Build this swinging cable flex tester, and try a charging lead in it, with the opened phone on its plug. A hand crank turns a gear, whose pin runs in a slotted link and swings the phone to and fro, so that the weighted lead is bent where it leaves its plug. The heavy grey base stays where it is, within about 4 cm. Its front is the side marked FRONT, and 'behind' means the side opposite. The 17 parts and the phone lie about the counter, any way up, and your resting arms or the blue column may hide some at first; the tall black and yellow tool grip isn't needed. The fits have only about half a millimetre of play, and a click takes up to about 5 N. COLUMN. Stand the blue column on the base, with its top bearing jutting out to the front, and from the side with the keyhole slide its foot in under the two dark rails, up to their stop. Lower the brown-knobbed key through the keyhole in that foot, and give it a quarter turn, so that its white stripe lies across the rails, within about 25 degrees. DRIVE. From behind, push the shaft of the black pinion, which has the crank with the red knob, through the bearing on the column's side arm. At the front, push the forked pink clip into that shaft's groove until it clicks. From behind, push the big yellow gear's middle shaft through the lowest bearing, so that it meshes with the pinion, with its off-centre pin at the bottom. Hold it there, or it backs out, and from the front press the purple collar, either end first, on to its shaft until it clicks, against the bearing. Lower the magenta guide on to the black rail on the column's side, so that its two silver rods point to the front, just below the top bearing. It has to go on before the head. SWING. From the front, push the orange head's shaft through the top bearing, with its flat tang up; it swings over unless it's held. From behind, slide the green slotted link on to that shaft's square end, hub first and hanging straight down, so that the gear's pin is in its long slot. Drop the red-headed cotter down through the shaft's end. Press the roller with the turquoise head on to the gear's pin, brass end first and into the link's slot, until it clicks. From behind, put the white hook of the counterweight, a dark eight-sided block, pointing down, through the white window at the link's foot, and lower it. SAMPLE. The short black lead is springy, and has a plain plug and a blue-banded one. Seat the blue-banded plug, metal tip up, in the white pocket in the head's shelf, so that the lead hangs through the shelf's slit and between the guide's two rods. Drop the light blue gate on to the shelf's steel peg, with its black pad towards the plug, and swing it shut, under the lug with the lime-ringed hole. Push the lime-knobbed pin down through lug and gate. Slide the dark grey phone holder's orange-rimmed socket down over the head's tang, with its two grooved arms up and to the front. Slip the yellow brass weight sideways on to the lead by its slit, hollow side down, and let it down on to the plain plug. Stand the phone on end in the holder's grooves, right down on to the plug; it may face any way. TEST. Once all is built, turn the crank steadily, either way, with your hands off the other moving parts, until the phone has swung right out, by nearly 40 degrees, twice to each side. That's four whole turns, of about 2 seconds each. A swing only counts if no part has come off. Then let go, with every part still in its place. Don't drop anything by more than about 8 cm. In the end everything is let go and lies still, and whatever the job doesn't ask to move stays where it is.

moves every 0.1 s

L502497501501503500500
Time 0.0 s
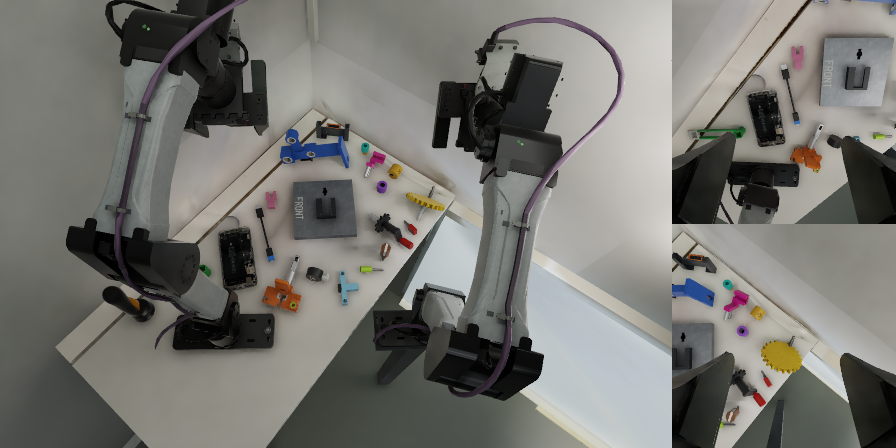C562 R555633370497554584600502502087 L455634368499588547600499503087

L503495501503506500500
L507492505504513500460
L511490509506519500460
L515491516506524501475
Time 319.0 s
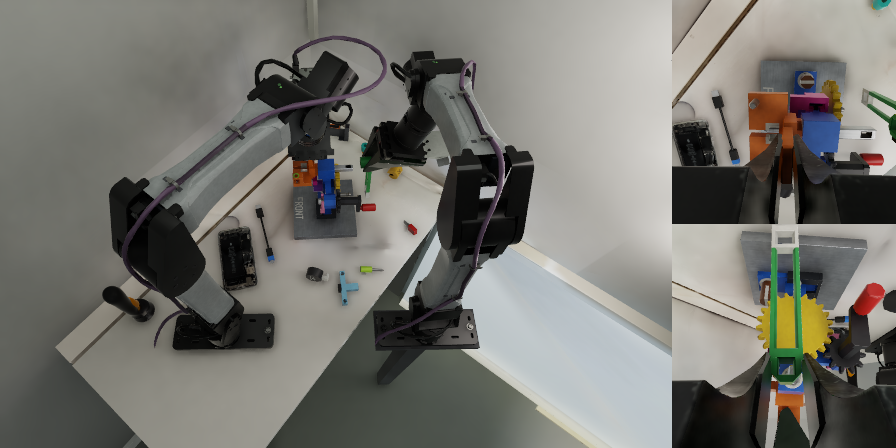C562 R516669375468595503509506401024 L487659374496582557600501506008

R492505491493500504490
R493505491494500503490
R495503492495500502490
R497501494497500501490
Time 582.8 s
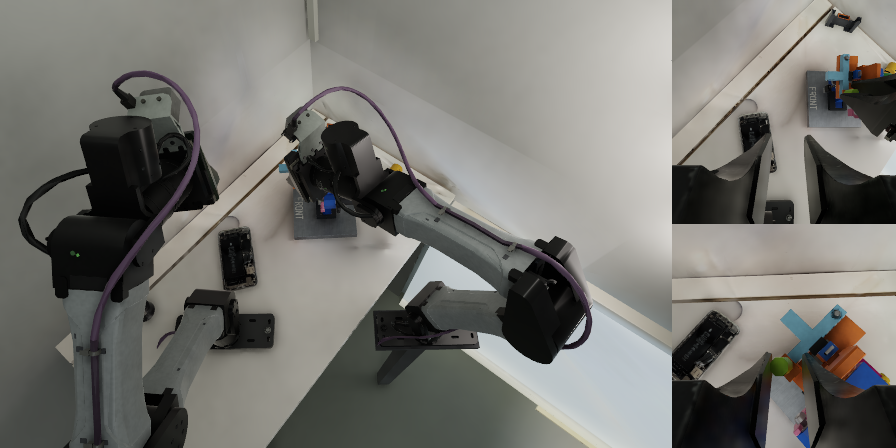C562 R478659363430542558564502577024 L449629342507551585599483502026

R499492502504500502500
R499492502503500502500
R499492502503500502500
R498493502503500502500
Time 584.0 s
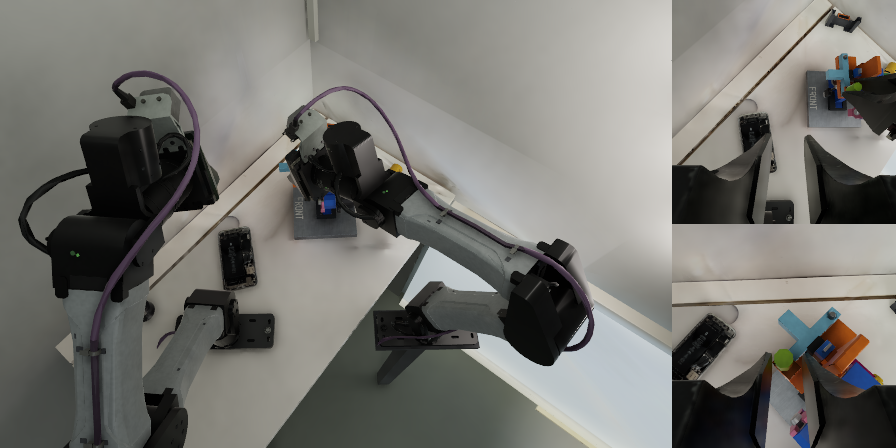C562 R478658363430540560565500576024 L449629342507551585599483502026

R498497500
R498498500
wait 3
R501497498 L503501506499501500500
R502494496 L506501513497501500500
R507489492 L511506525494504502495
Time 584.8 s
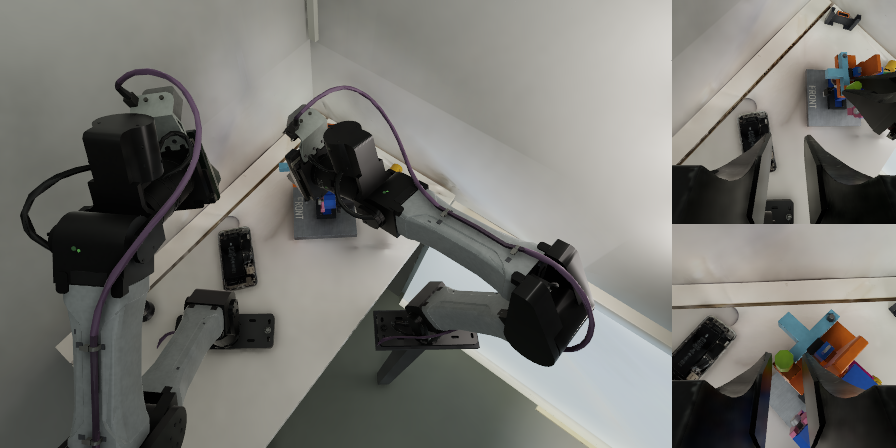C562 R478657363430538560565500576024 L449630343509554584599483501026

R511485487 L516510536493506504495
R513486486 L514508537495505504500
R516486484497500498500 L514507538498505505500
R520486484494501497500 L513508538500506505500
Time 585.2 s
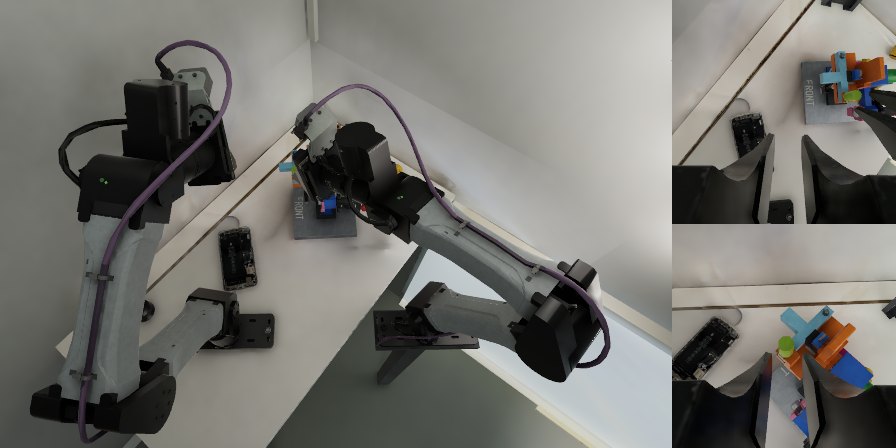C562 R482652360429536561565500576024 L454635354513563577599485496022

R522484483493502497500 L514509538501507506500
R527485485491506496500 L515514540500507506500
R531491484488508495500 L518518540500508506500
R533497486485510494500 L517519538500508506500
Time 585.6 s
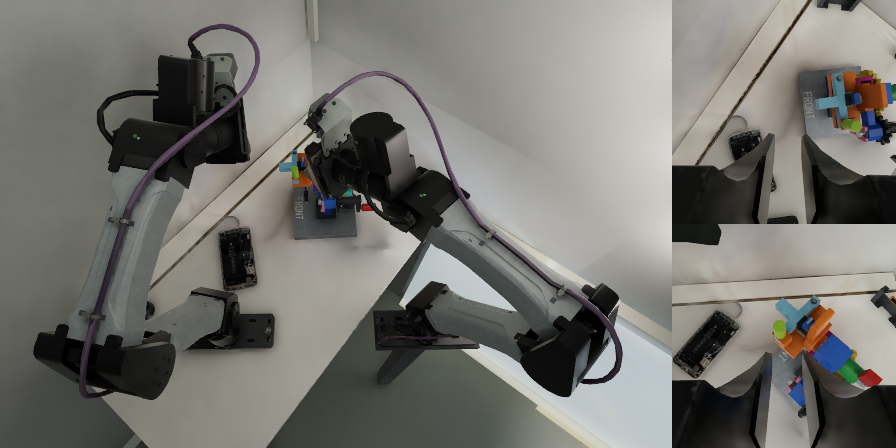C562 R488645357432539562568501574024 L458641366515567572599489490022

R539502488483513493500 L518520538500507505500
R541505488482514493500 L518518538501507505500
R542506487482514493500 L518518537501507505500
R543508486482514493500 L519521537501507505500
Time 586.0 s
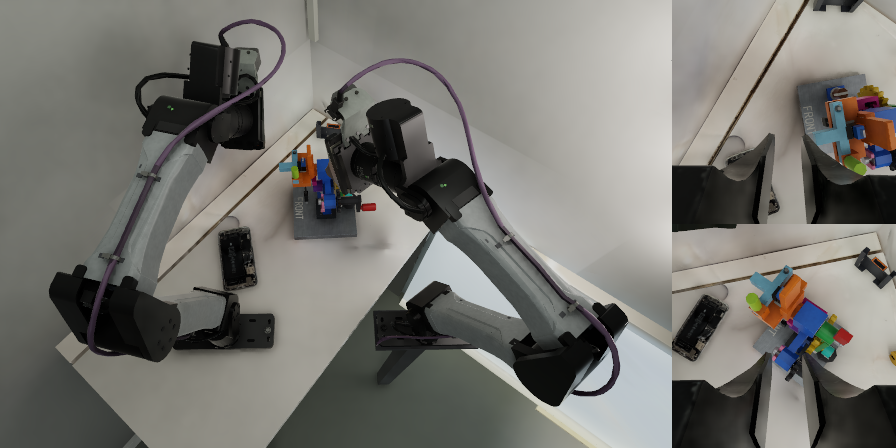C562 R499643357442550565576505565024 L463648377516570569599493485022

R544510485482514492500 L519521537502506504500
R543511485483513493500 L519520536503506504500
R541512485482513493500 L519522537503505504500
R540513484482512494500 L520523537503504504500
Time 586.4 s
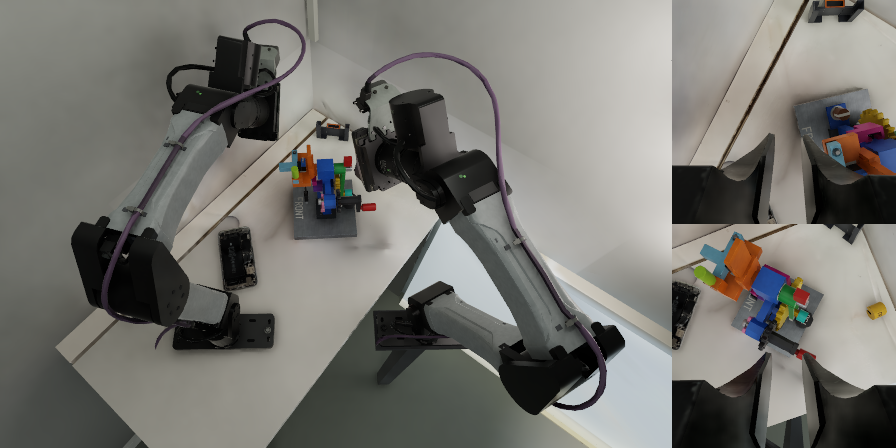C562 R512644356456560567586507551024 L468655387518571568598495480022

R536512484482511494500 L519524536502504504500
R534514484481510494500 L519523536503503504500
R532514484481509494500 L519521538504502504500
R531515485481509494500 L520517538506502504500
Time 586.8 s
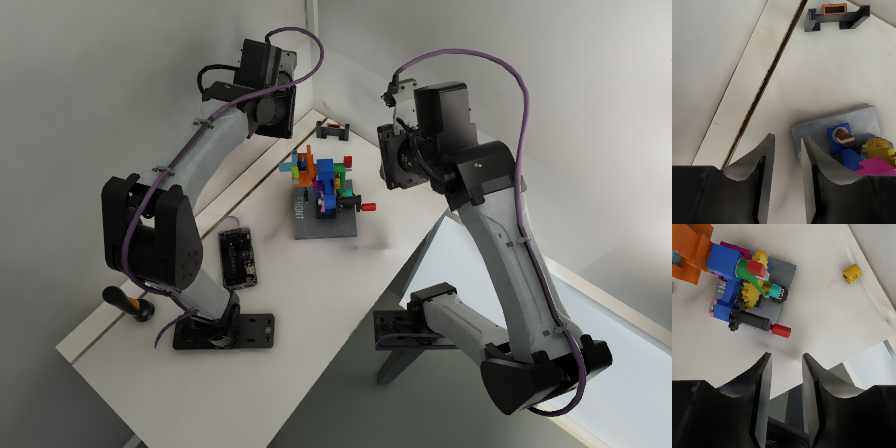C562 R523645356469569565593507537024 L473666397518574565597497477022

R529514484481509495500 L520516540507501503500
R526512484481509495500 L521515541508500502500
R524510484482509495500 L520514540509499501500
R519509484484507496500 L521516540509498501500
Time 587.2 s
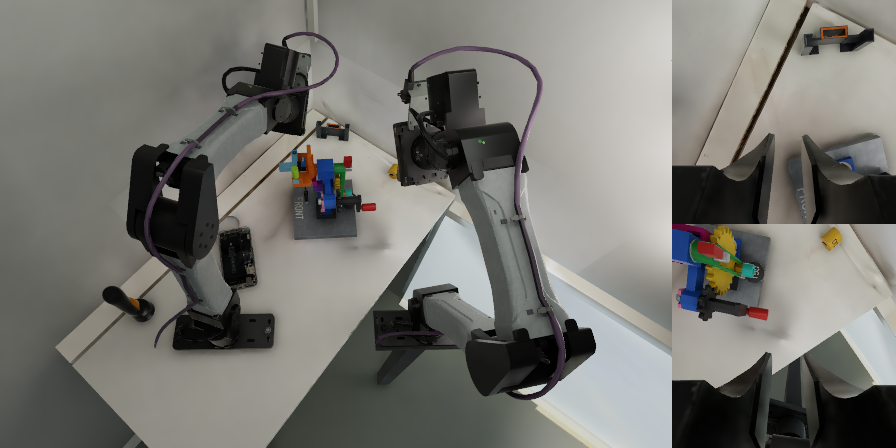C562 R531648356478578558596507526024 L478675406517573567597499477022

R517508484486507496500 L522517540510496500500
R515506485487506496500 L522516539510495499500
R512505487489504497500 L516508529508495499500
R509505488491503497500 L515504527508495498500
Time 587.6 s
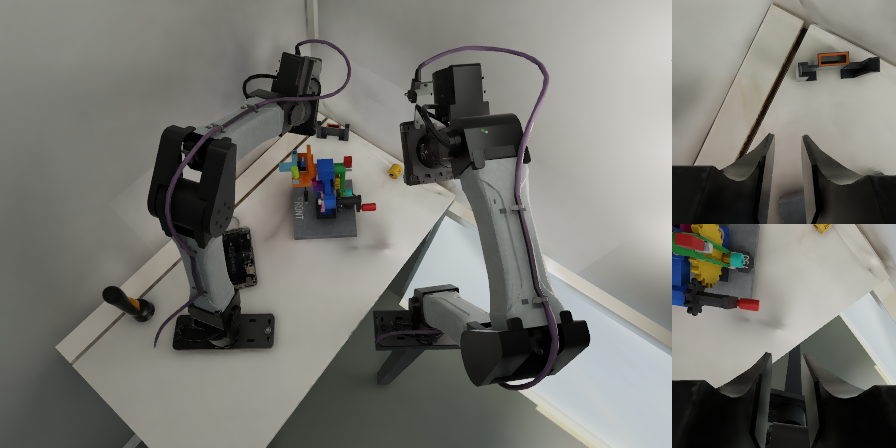C562 R534649355482582554597507522024 L482683414515570570598501478022

R507504487492502498500 L514502526508495498500
R505503488493502498500 L515505526508495498500
R505503488493502498500 L513509521506495499500
R505503489493502498500 L511507518505495499500
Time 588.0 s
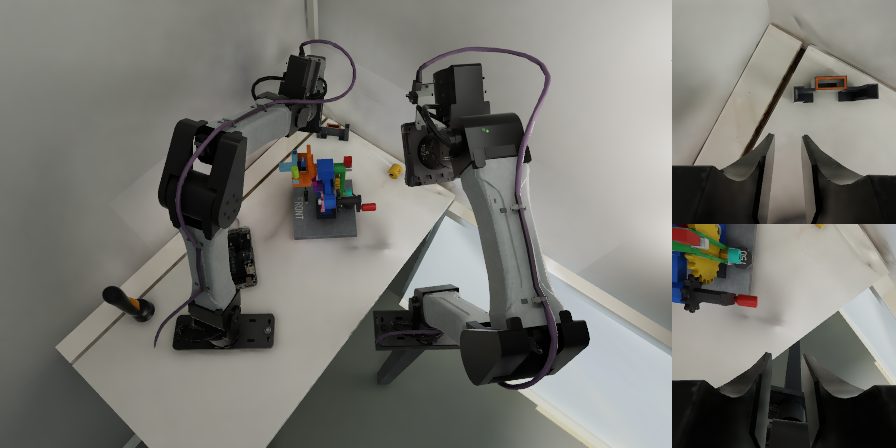C562 R534649354483583553598507521024 L485686420513567573598501481022

R504503491494501498500 L510503517506496499500
R503504493495501499500 L510501516506496499500
R502503494497501499500 L510501515505496499500
R501501497 L510503513504496499500
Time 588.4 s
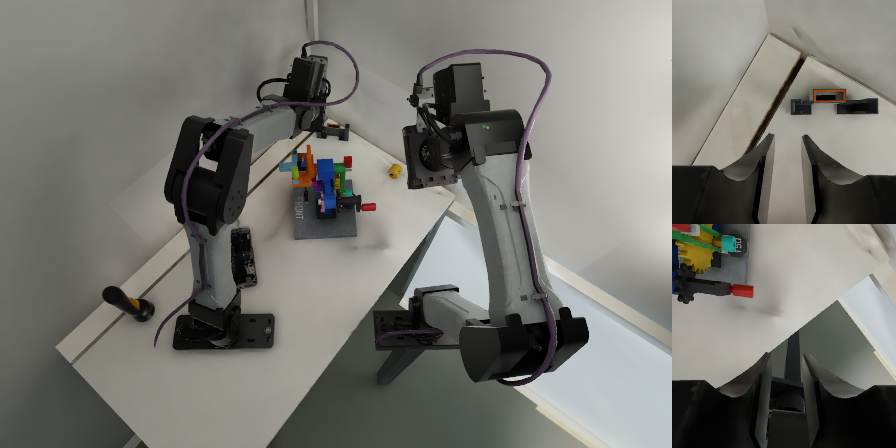C562 R535650352485586549598506520024 L486687422512565575599501484022

L509504513504496499500
L508503511504497499500
L506502510503497499500
L506500508503498500500
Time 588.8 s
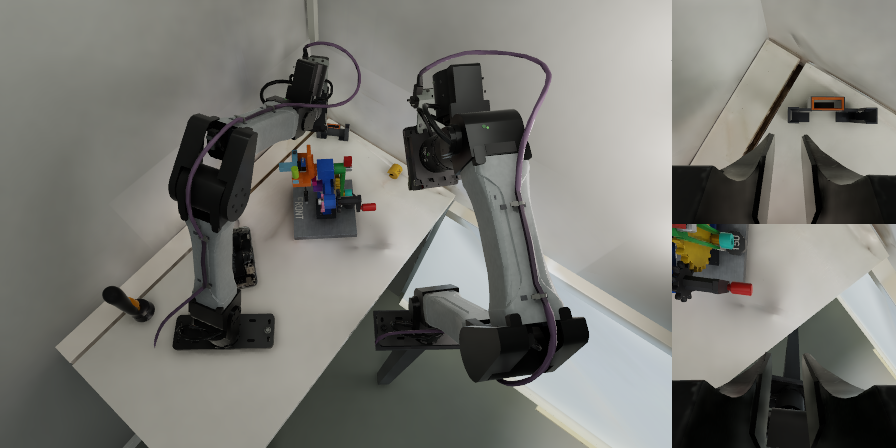C562 R536650352485586549598506519024 L487688424511564576599500485022

L505499507502498500500
L505499507
L505500506
L504501504
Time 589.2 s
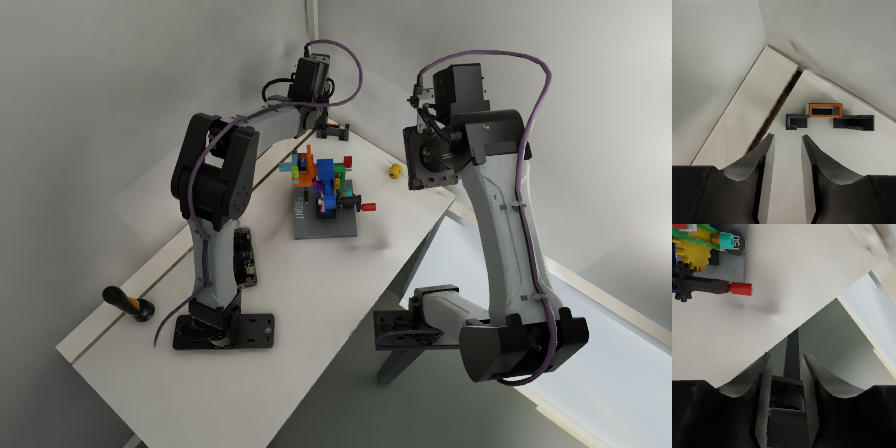C562 R536650352485586549598506519024 L488688425511563577599500486022

L502502502
hold
L500498502
L500498501
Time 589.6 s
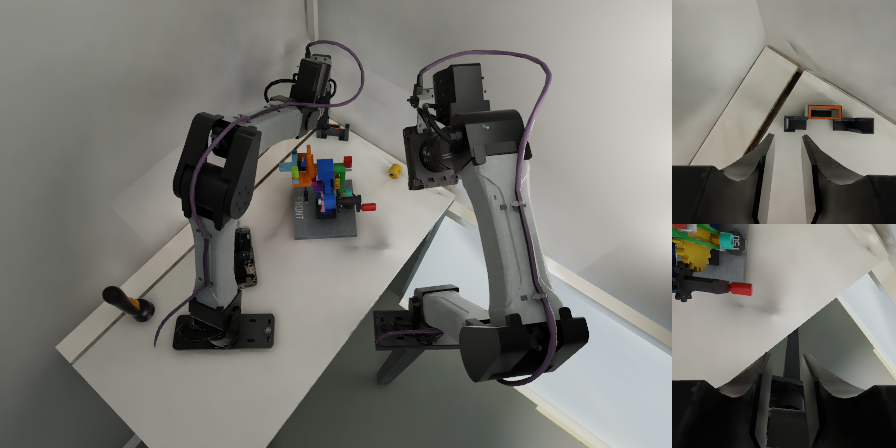C562 R536650352485586549598506519024 L488688426510562578599501487022

hold
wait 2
L499504501
L498507503
L498513505500499499500
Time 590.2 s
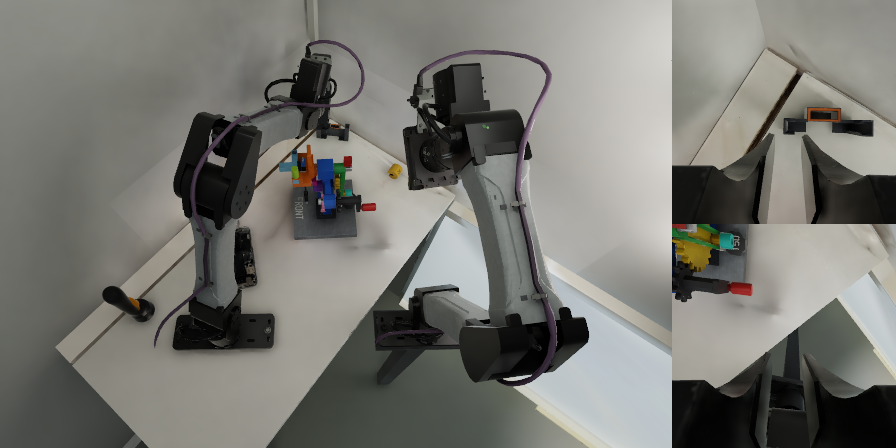C562 R536650352485586549598506519024 L488689426510562578599501487022

L499517506
L498515506
L498514505
L497511505
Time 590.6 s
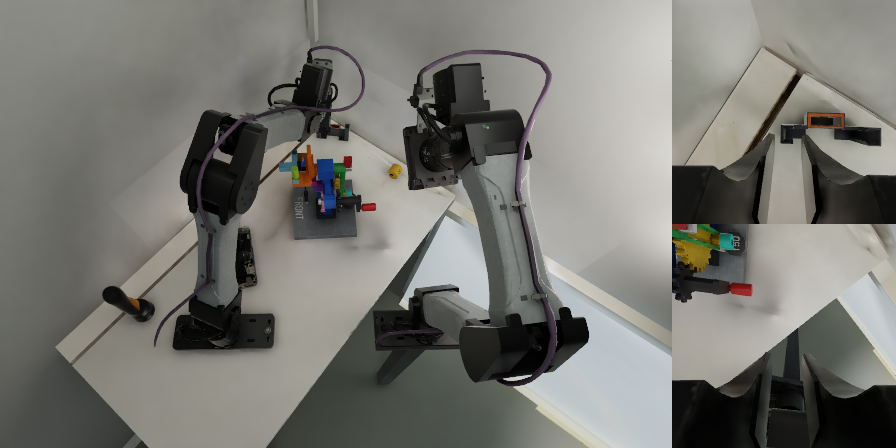C562 R536650352485586549598506519024 L489693428510562578599500487022

L497510505
L496509504
L496509504
L496509505
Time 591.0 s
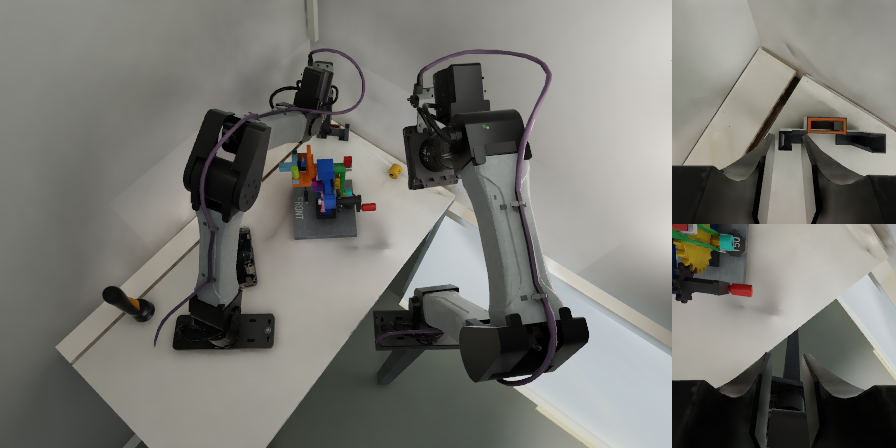C562 R536650352485586549598506519025 L489696429510562578599500487022

L496508504
L496507503
L496504503
L496502503
